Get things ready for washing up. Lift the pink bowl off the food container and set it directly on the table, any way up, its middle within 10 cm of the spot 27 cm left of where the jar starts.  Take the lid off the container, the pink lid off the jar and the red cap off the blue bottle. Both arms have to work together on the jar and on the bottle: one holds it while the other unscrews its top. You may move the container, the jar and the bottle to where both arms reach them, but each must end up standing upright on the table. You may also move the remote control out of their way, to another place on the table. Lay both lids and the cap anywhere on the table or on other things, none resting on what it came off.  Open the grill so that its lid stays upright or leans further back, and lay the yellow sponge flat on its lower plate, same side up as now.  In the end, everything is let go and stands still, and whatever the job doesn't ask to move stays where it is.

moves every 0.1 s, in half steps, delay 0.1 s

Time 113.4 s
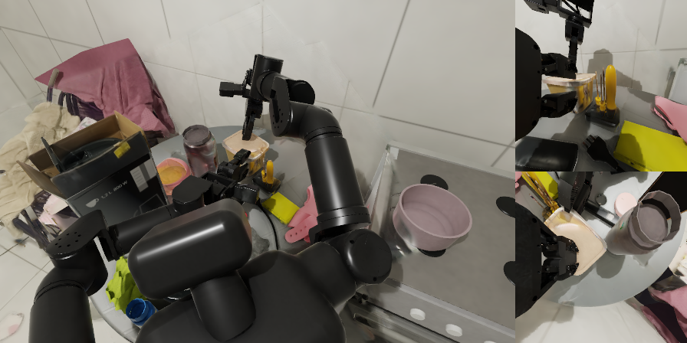C547 R486674457474597501498498600000e526595376 L490676428540535584485594468027e408637312

R501524487 L501492503503500499477
R502526486495500496500 L501484503503500499486
R500526485495500496500 L500480500503500499486
R501526483495498496500 L500476500503500499486
R503524484 L503474499
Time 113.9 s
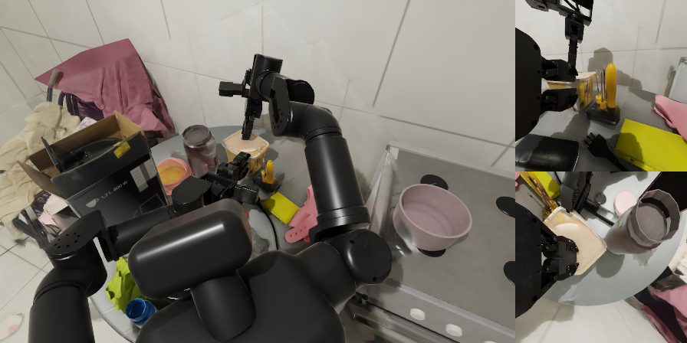C547 R485674458474597502498497600000e526595376 L489676428540536584485593468015e407637312

R503524484495498498500 L506472496
R505524485495498496500 L508472497
R505522485 L511470496
R507522485 L512470497e499504497
R506522487 L512470497e499504497
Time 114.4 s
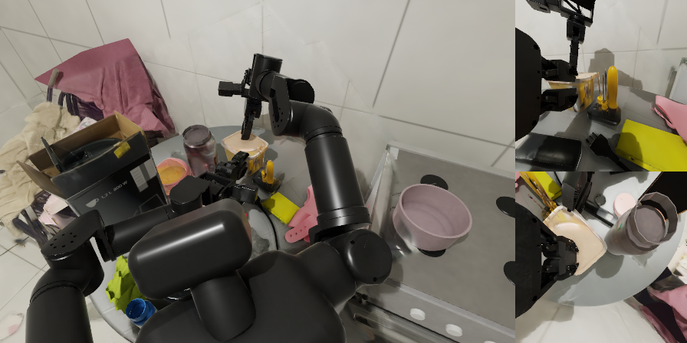C547 R485674457474597502498498600000e526594376 L488674427539536585485593467015e406637311

R506522487 L512472497
R506522487 L512474497
R506522487 L513474495
R503522488 L512474497
R505522489 L514474498
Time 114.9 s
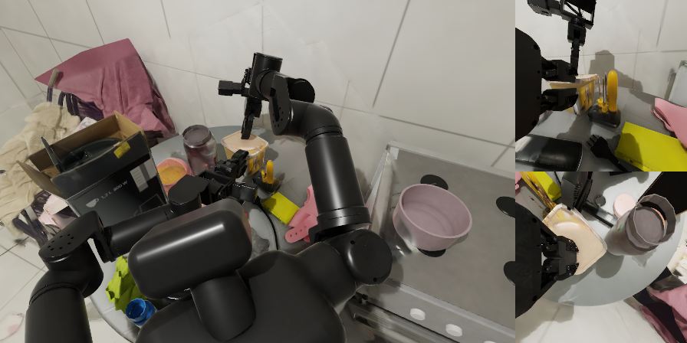C547 R485673457474597502498498600000e526594376 L488672427539536585485593467014e406637311

R504520491 L514472498
R504520491 L515472496
R504520491 L513474495
R504520491 L515476496
R504522491 L515480496
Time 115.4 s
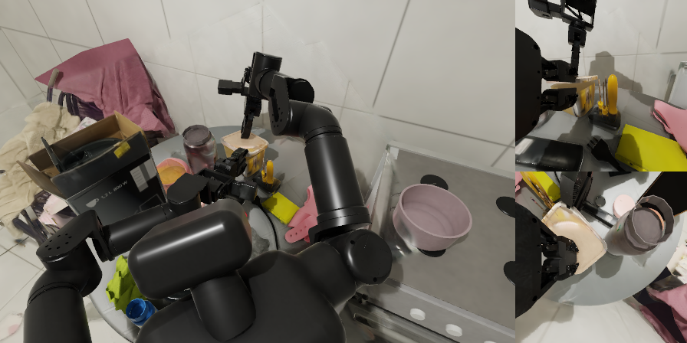C547 R485672457474597501498498600000e526594376 L488670427539536585485593467014e405636311

R504522491 L515482496
R504522491 L515484496
R504522491 L515484496
R504522491 L515484496
R505524489 L515488496
R505524489 L512490497
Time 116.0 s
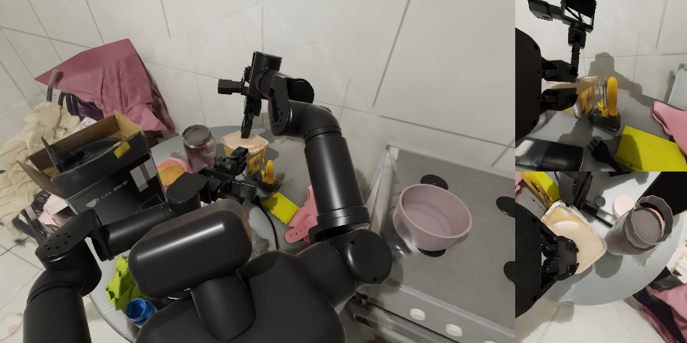C547 R485672457474597501498498600000e526594376 L488669427539535585485594468013e405636311

R505524489 L512490497
R505524489 L513490495
R505524489 L513490495
R505524489 L512490497
R505524489 L512490497
R505524489 L512490497
R505524489 L512490497
R505524489 L512490497
R505512489497500497536 L512490497
R507500490497500497536 L512490497
R506490487495498498530 L512490497
R501482487495498498514 L497496503
R500480496498500499505 L495502502
R503474499 L495506502
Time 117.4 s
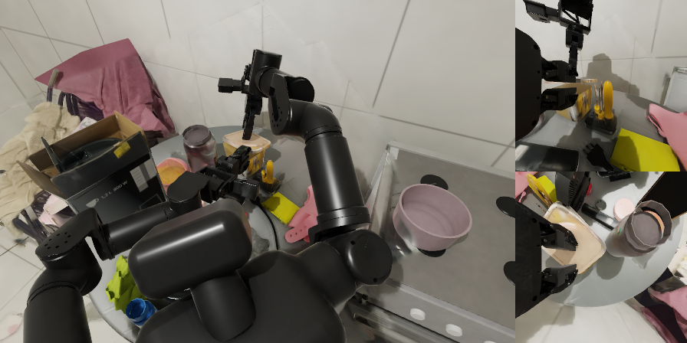C547 R486670456476597499498500600034e526592376 L490666426541534585486594469012e405635311

R507470499 L496508500
R512470499501500503500 L498508499
R512470499 L499506497
R511470500501502503500 L498504499
R507470499
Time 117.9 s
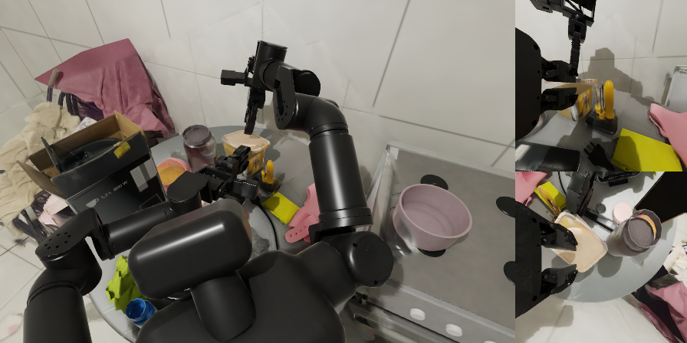C547 R488663456474597500499500600034e528588375 L490667426541534585486594469012e405635311

R510470498499502502500
R505480498
R512486499500502504500 L501496498
R521486498501504507500 L501490498
R525482498501504507500 L500486500
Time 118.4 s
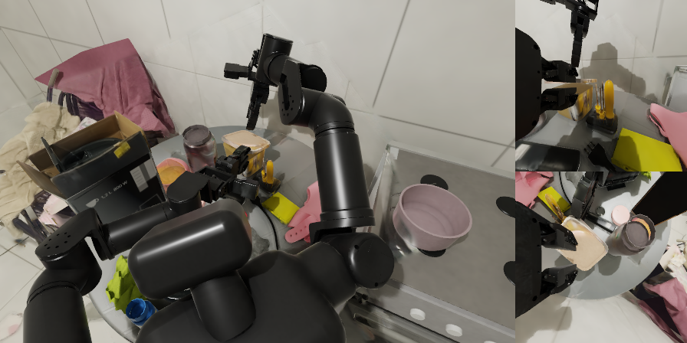C547 R491658456471596501502499600034e531585374 L490667426541534585485594469012e405635311

R522482495499502506500 L499480502
R521484496499502508500 L499476502
R522484499500504509500 L499476502
R521484496501504507500 L499478502e500502500
R513486495 L499482502
